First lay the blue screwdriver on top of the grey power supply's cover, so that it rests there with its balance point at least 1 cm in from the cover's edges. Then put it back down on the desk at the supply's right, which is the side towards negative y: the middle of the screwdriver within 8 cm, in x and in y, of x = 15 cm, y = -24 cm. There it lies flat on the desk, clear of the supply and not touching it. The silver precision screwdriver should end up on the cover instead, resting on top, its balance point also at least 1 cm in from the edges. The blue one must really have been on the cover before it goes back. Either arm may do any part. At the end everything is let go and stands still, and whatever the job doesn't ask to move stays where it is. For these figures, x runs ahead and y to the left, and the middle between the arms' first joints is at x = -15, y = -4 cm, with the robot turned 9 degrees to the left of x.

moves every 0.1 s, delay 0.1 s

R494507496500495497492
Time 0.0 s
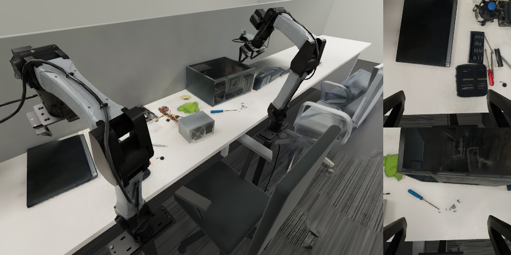C538 R571590512469589534576502565098 L406591365471589535575499566098

R488515492500491495492
R477527487501483490481
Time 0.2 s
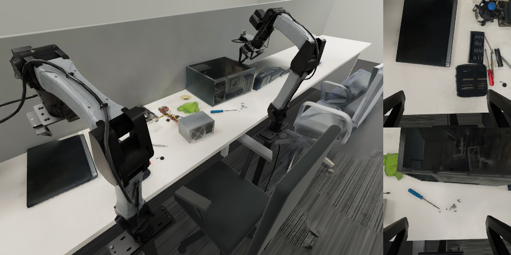C538 R570592511469589532575502566092 L406591365471589535575499566098

R471532484502478487484
R468537481503474485477
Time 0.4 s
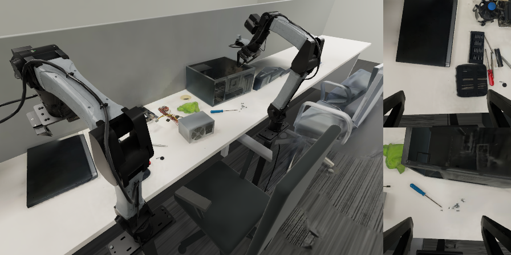C538 R566597508470591528568500573079 L406591365471589535575499566098

R468540483503472483484
R468543483503472482477
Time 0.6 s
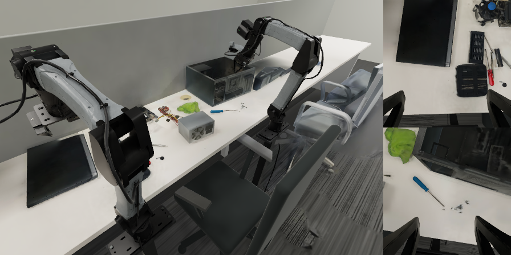C538 R560603504473593524556495583064 L406591365471589535575499566098

R468543483504471482483
R469545484504471483488
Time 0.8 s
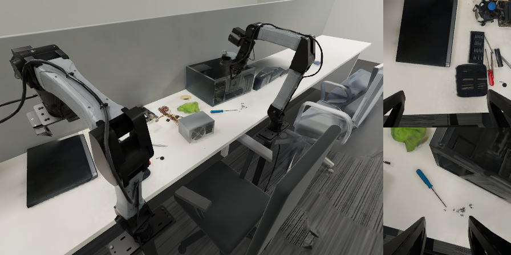C538 R554611501478596519542491590048 L406591365471589535575499566098

R471546486504470483495
R475549489504470483500
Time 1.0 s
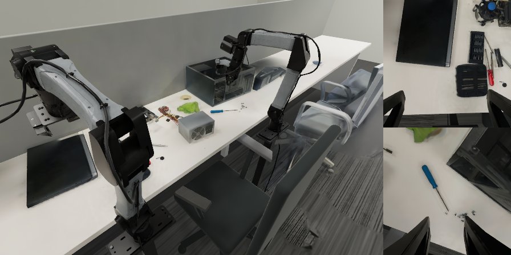C538 R549619498484597517526488596041 L406591365471589535575499566098

R477551491503469482500
R482553494503474485500
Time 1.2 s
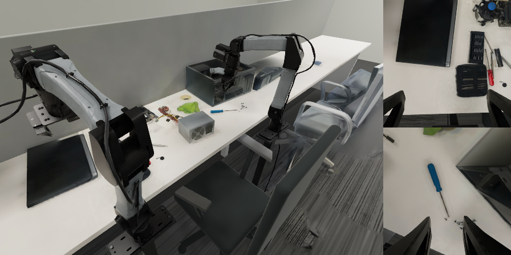C538 R544627495490598515510486598040 L406591365471589535575499566098

R485555497503478488500
R492549499503486492500
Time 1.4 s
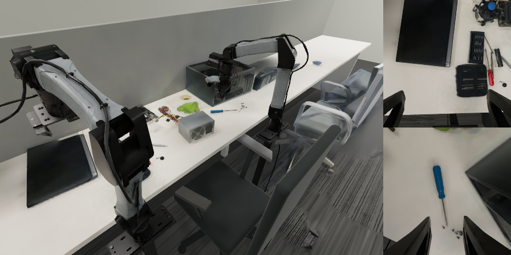C538 R541637494495599515496485599040 L406591365471589535575499566098

R495543500502491495500
R497532501502495497500
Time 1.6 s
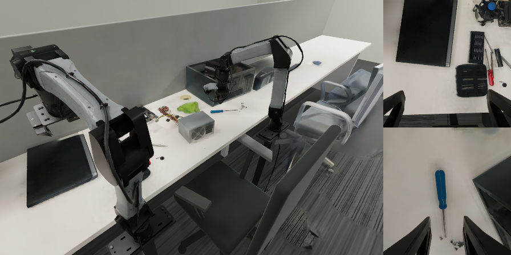C538 R539645494497599515489485598040 L406591365471589535575499566098

R498525500501496498500
R499514499501497499500
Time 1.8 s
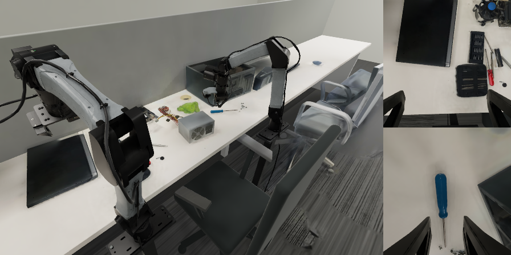C538 R539651495498599515488485598040 L406591365471589535575499566098

R499507499501497499500
R498503500
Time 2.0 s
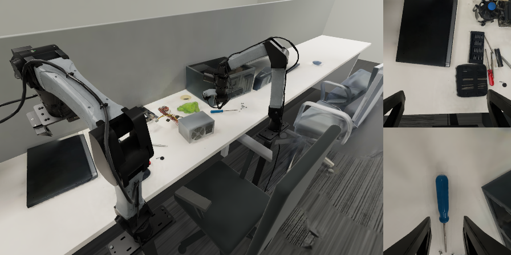C538 R539653495498599515487485598040 L406591365471589535575499566098

R498502500
R498502500
R498502500
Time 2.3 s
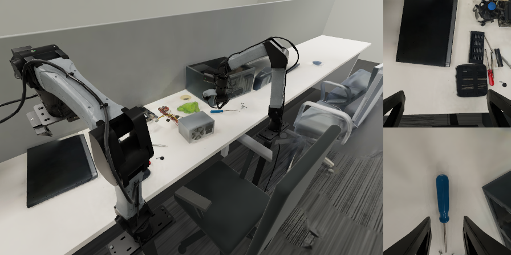C538 R539653495498599515487485598040 L406591365471589535575499566098

R499502499
hold
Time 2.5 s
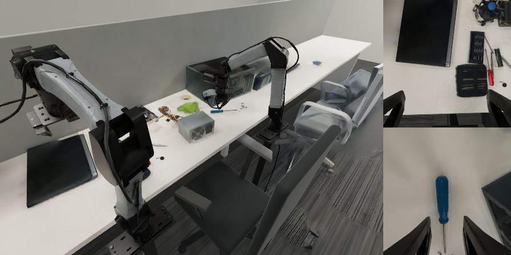C538 R539653495498599515486484598040 L406591365471589535575499566098

hold
hold
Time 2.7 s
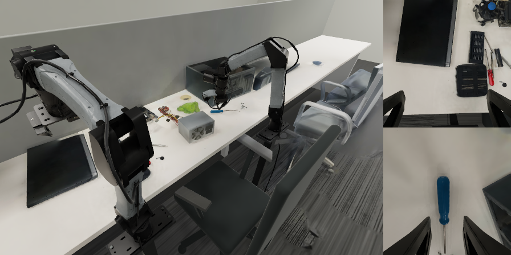C538 R539653494498599516485484598040 L406591365471589535575499566098

hold
R500508500500501500500
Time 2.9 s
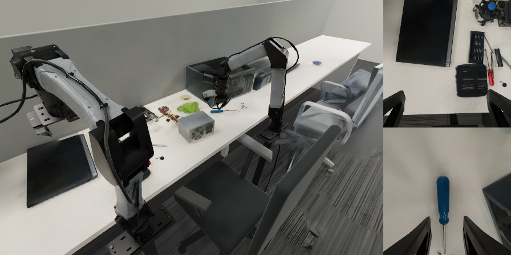C538 R539653494498599516485484598040 L406591365471589535575499566098

R500517500
R502522499
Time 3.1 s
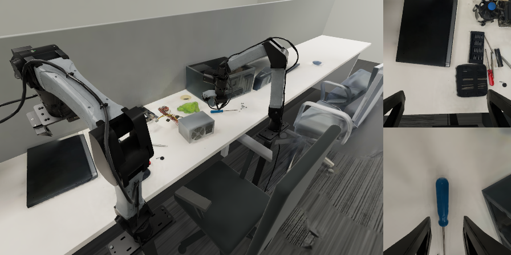C538 R538655495498599516485483597040 L406591365471589535575499566098

R502521499
R501515499
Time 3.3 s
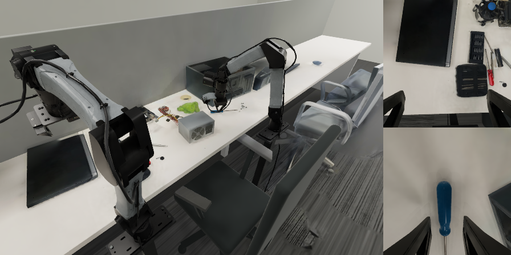C538 R538659495498599516485484598040 L406591365471589535575499566098

R500512499
R501506499
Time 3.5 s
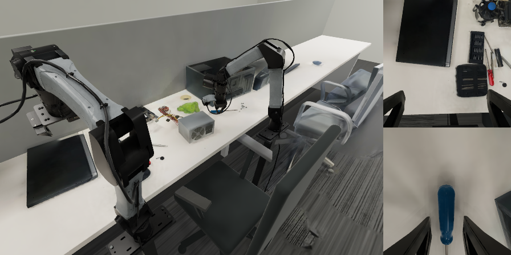C538 R539662495498599516485484598040 L406591365471589535575499566098

R501503500
R501502500
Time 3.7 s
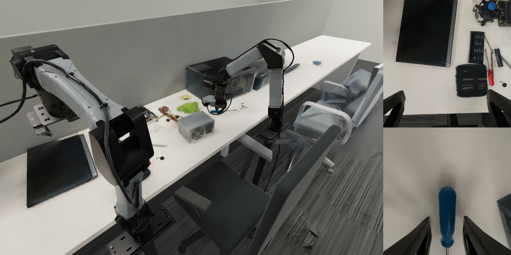C538 R538662495498599516485484597040 L406591365471589535575499566098

R501502499
R501502500
R501502499
R501502500
R501502500
R501502500500502500460
R501502499500502500460
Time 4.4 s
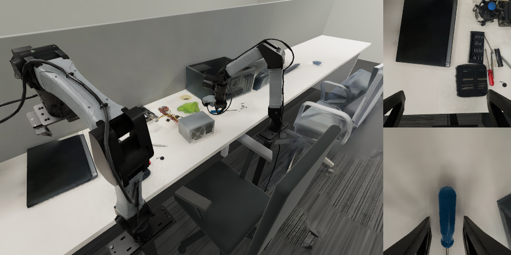C538 R538662495498599516485484597027 L406591365471589535575499566098

R501501499500502500485
R501501500500502500485
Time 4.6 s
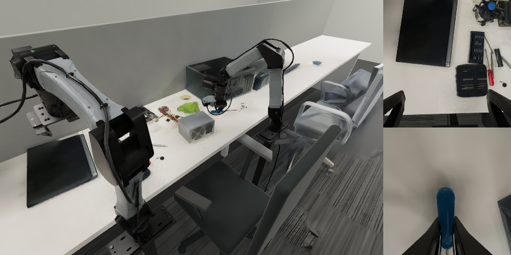C538 R538662495498599517485483597016 L406591365471589535575499566098

R501501500500502500484
hold
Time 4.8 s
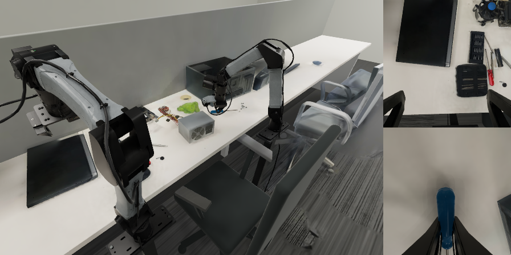C538 R538662495498599517485483597016 L406591365471589535575499566098

hold
hold
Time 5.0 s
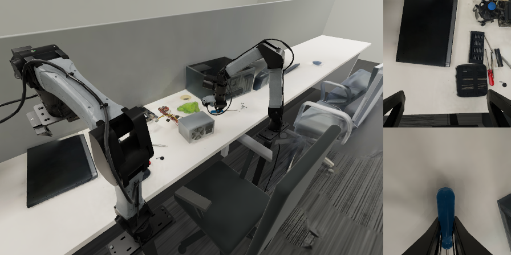C538 R538662495499599517486483598016 L406591365471589535575499566098

hold
R497495501
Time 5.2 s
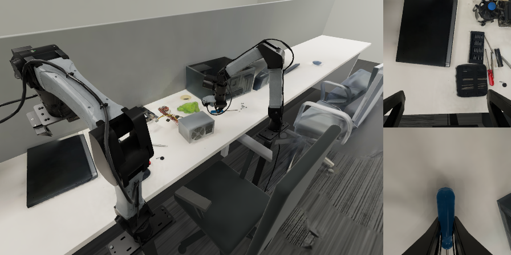C538 R539662495499599517486483598016 L406591365471589535575499566098

R494489503
R490477505
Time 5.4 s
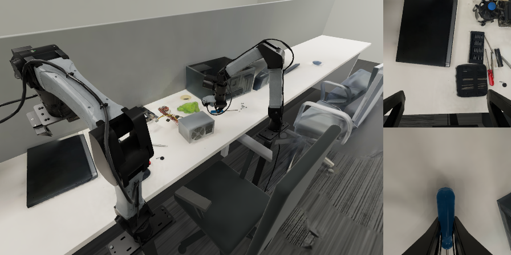C538 R539662495499599517487483598016 L406591365471589535575499566098

R484466509
R481452510502499504490
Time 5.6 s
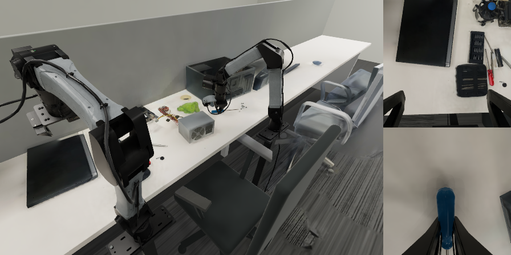C538 R539660494503599515486485598016 L406591365471589535575499566098

R482444508502499505490
R483436498501500505490
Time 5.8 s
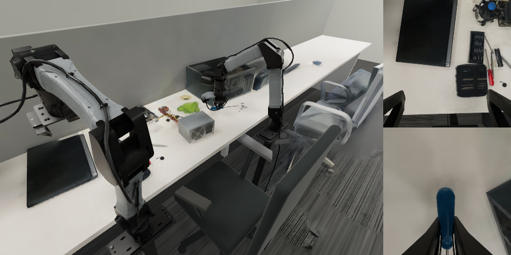C538 R538655495504599514486486598016 L406591365471589535575499566098

R479428490502501507490
R468436470500504509490
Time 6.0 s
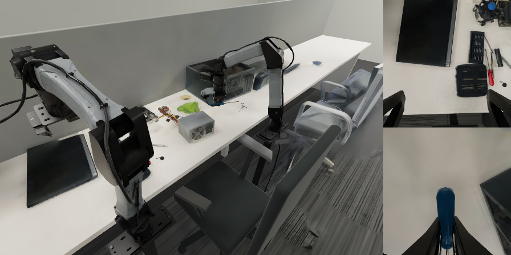C538 R538647494507599513486488598016 L406591365471589535575499566098

R462447454497507510490
R460464445495510509490
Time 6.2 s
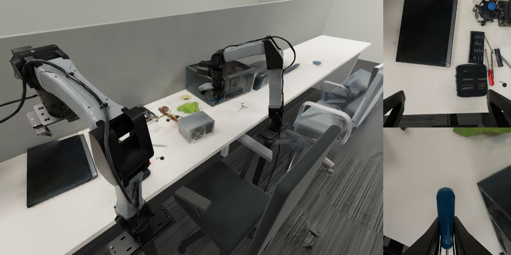C538 R534639488506599513486488598016 L406591365471589535575499566098

R459479443493512507490
R461490447491513504490
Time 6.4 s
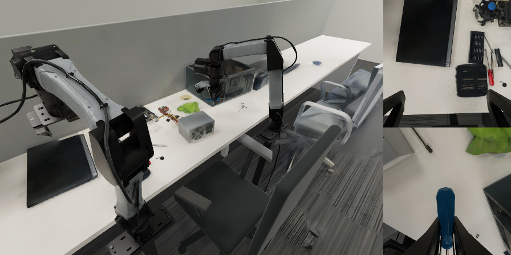C538 R528634479503599511489489599016 L406591365471589535575499566098

R462492450491513504490
R463491455492512505490
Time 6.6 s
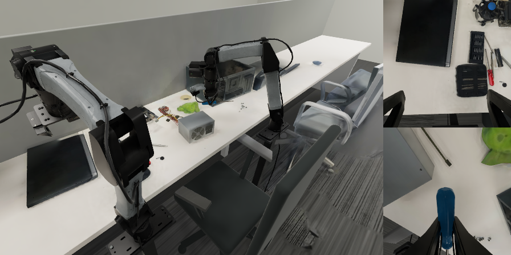C538 R522634470505600508493493599016 L406591365471589535575499566098

R465490457493511505490
R470493462495508504490
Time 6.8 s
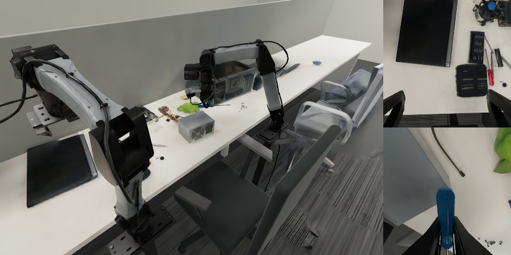C538 R517635463504600505498495600016 L406591365471589535575499566098

R473496465496505504490
R478501472497504503490
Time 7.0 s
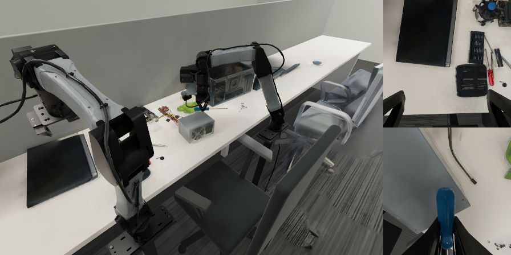C538 R512636457504600503501497600016 L406591365471589535575499566098

R481504478497503503490
R486506485498502503490
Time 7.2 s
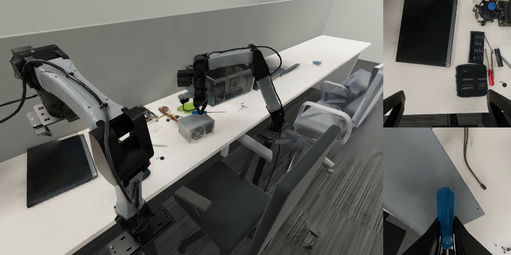C538 R510638453505600502502498600016 L406591365471589535575499566098

R487506490498501504490
R491503493498501504490
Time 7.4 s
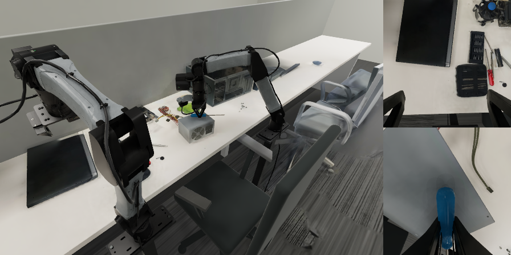C538 R508640451505600502503498600016 L406591365471589535575499566098

R496504496
R499502496
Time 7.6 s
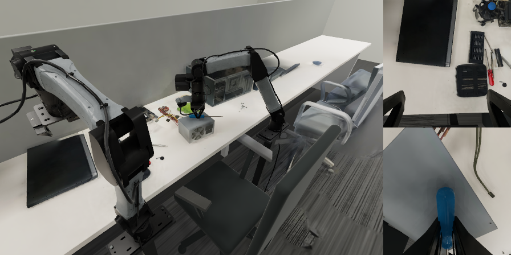C538 R507641450503600502504498600016 L406591365471589535575499566098

R499500496
R499500496
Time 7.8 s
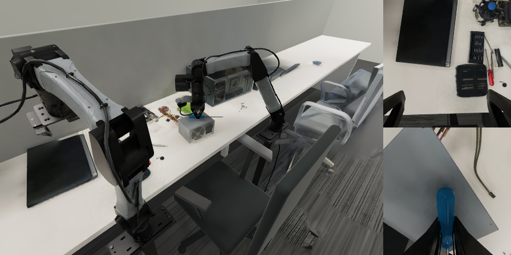C538 R507641450502600502505498600016 L406591365471589535575499566098

R499500496
R499500496
R499500496
R500500496
R500500497
R500499498499499500514
R500498499498499500509
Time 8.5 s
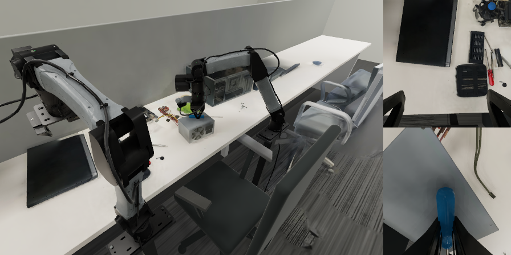C538 R507641450502600502505498600016 L406591365471589535575499566098

R499497499499499500532
R498496500499499501523
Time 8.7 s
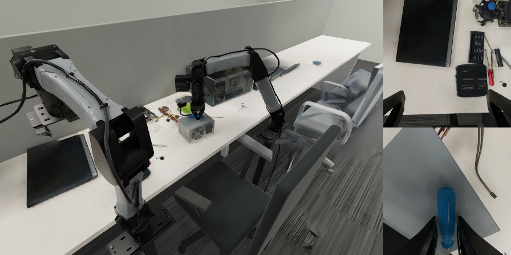C538 R507642450503600501505499600032 L406591365471589535575499566098

R496489500499499501512
R494483500
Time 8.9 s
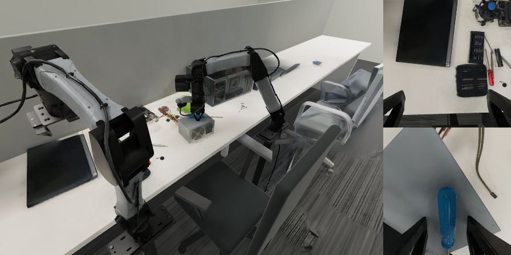C538 R507642450503600501505499600049 L406591365471589535575499566098

R490476500
R487471500500499504500
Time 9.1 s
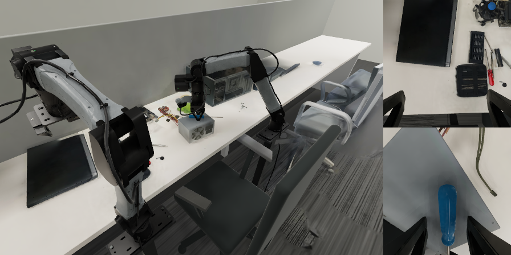C538 R507640450504600501505499600049 L406591365471589535575499566098

R489477501500499504500
R491485501500499503500
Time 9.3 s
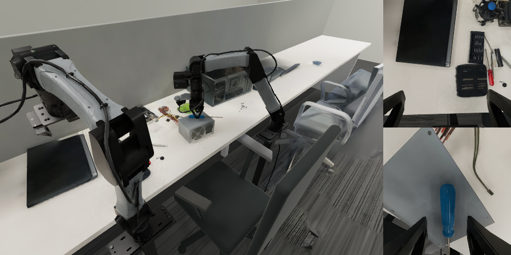C538 R506637450504600501505499600049 L406591365471589535575499566098

R495491501
R496492501
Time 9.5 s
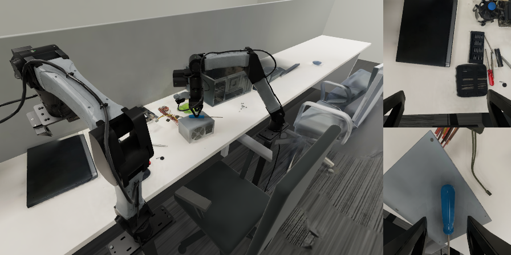C538 R505636450503600501505499600049 L406591365471589535575499566098

R496491501
R496491501
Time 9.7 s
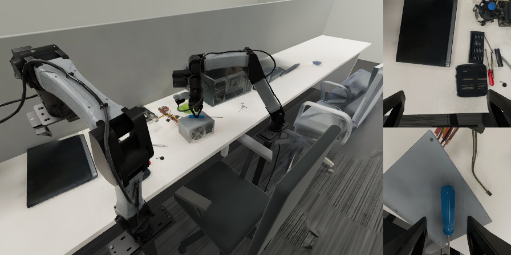C538 R505636450504600501505499600049 L406591365471589535575499566098

R496493501
R498496501
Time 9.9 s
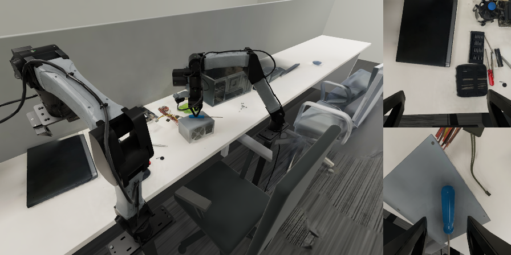C538 R505635450502600501505499600049 L406591365471589535575499566098

R499498501
hold
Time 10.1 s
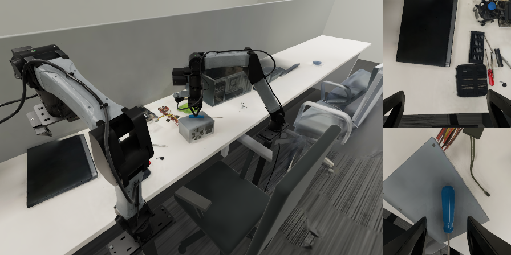C538 R504634450502600501505499600049 L406591365471589535575499566098

hold
hold
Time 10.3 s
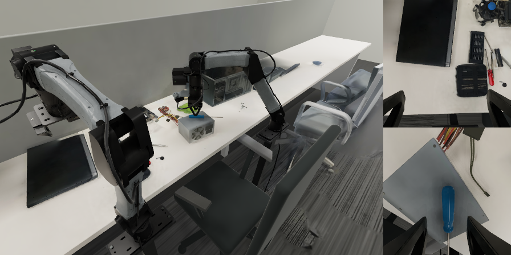C538 R504634450501600501504499600049 L406591365471589535575499566098

hold
R505506501
R511512501500501500500
